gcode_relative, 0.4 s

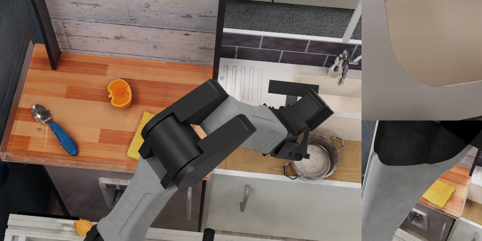R 287 -328 26, 47 -26 -84, -14 -97 21, 4. Camera -203 -152 1128, 44 5 -90, 11 -99 0

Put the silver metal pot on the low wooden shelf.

G91 G1 X-0.2 Y0.1 Z0.5 A0.1 B0.0 C0.1 S30.8
